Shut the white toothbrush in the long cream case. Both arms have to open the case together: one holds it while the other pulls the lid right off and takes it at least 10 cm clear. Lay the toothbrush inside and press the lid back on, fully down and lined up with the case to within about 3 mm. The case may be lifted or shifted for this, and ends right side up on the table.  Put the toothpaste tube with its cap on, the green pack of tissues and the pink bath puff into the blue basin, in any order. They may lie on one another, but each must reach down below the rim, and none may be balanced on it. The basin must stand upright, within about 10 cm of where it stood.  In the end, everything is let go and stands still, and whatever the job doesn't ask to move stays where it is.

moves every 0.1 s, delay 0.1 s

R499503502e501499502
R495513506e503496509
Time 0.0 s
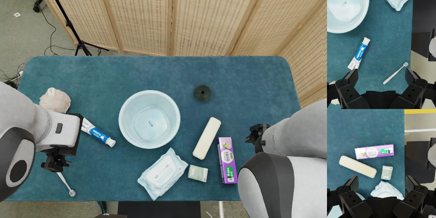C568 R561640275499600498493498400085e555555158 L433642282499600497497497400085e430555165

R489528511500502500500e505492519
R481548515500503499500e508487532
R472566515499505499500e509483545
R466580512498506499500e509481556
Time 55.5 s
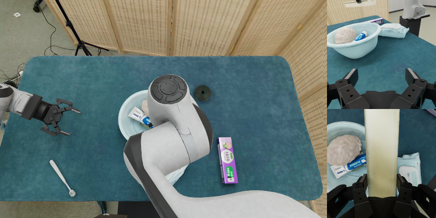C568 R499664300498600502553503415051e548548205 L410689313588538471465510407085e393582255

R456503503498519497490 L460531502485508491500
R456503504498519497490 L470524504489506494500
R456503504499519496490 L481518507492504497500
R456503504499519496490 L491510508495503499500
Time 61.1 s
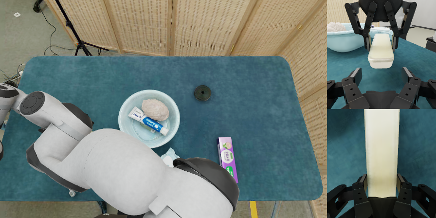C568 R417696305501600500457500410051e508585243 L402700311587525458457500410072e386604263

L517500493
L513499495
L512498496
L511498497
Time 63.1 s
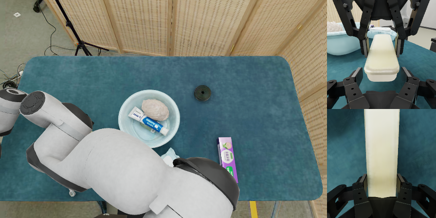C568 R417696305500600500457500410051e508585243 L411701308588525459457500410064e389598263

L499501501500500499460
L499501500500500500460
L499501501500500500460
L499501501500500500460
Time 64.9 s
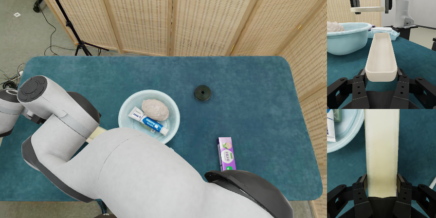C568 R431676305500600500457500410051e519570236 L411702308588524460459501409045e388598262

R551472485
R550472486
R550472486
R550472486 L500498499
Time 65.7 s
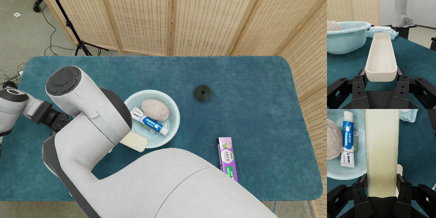C568 R456661301501600500458500409051e534555222 L411702308588525459457500410045e389598263

R551472487
R551472487
R551472487
R550472488
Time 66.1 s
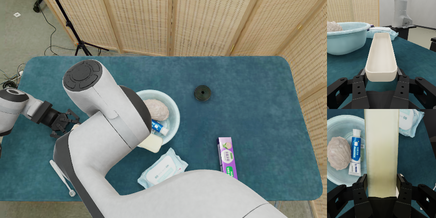C568 R468653299501600500458500409051e541551213 L411701308588525459457500410045e389598263

R550473488
R548474488
R546475488
R541478488
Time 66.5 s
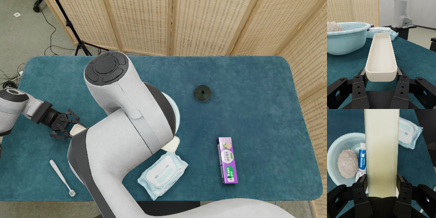C568 R481645298501600500458500409051e547548204 L411701308588525459457500410045e389598263

R537479488
R526486490
R516492492
R509497493
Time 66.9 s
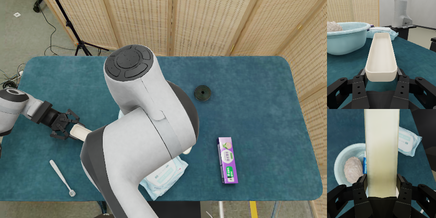C568 R490639296502600500458501409051e551547198 L411701308588525459457500410045e389598263

R506500494
R506501495
R506500496
R505499497
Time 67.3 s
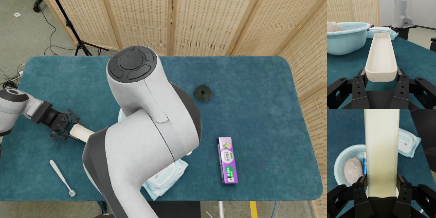C568 R490639295501600500458500409051e551547196 L411701308588525459457500410045e389598263

R504499498
R502499499
hold
hold
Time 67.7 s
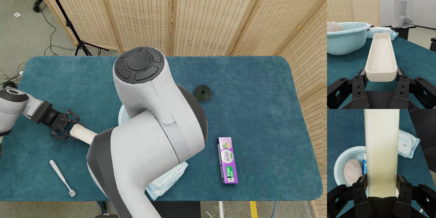C568 R492639295500600500457500410051e552547195 L411701308588525459457500410045e389598263

R498501501
R498501502
R498501502
R498501502
R498501502
R498501501
R499501501
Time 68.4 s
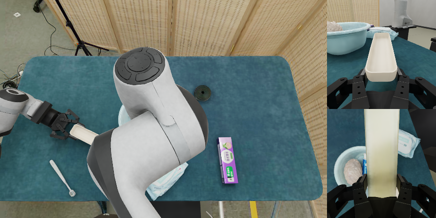C568 R492639295500600500457500410051e552547195 L411701308588525459457500410045e389598263

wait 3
L499506501502500505490
L497511501505500510490
L497512500505500511490
L499513498505500511490
L501513496504500510490
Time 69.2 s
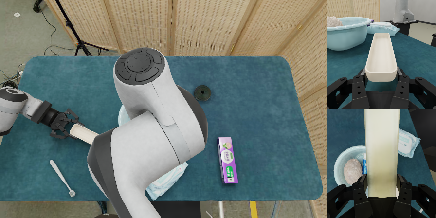C568 R492639295500600500457500410051e552547195 L410703309586531460458500409045e389597262

L501515495504500510490
L501513495503501508490
L500513495503501506490
L500513495502501505490
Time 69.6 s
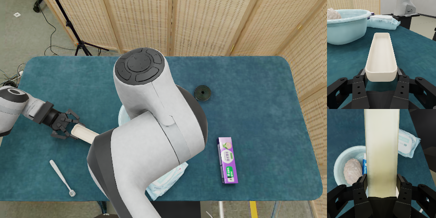C568 R492639295500600500457500410051e552547195 L410706309584537461458500409045e391594262

L500514495502501504490
L500513495502501503490
L500511496502501503490
L499510497502501503527
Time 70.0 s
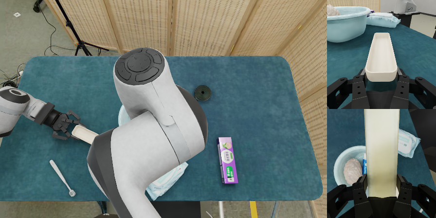C568 R492639295500600500457500410051e552547195 L410707309584538461459499409045e391594262

L499509497502501503527
L499509497502501502527
L500509497502501502520
L500508497502501502511
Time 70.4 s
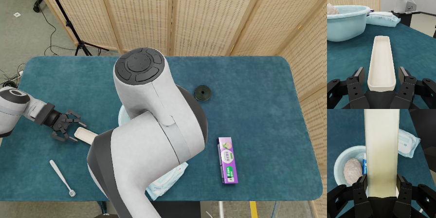C568 R492639295500600500457500410051e552547195 L410708308584539461458499409066e391594262

L501505498
L500502499
hold
hold
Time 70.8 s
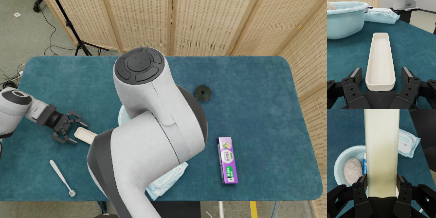C568 R492639295500600500457500410051e552547195 L410710308583541461458500409072e392594263

hold
hold
hold
hold
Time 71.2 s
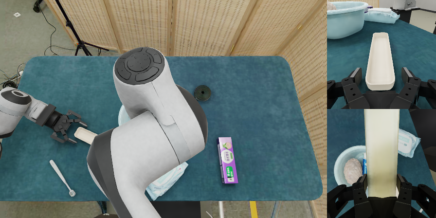C568 R492639295500600500457500410051e552547195 L410710308583541461458500409072e392593263

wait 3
L496489501
L491479503
L487471500501501501500
L485467496502501502500
L485471486504503506466
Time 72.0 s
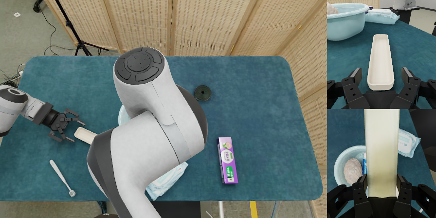C568 R492639295500600500457500410051e552547195 L408706309582543462457501409072e393591261

L488478476506505509466
L492487466510507514469
L495494460512508517480
L497496455514509519490
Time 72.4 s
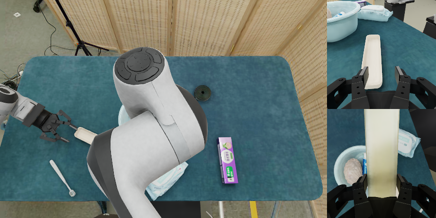C568 R492639295500600500457500410051e552547195 L403701304575553462453503412044e396581256

L499496453514509519500
L499495452515509520500
L498495452515509520500
L497495452515509520500
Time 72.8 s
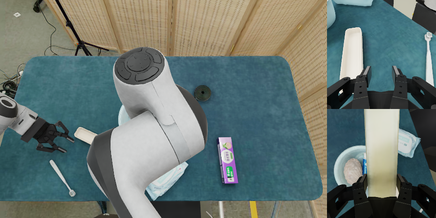C568 R492639295500600500457500410051e552547195 L401701292560572464444505417038e404566246

L497495453515509520500
L496495454515509520500
L496495454515508520500
L497494457515508519500
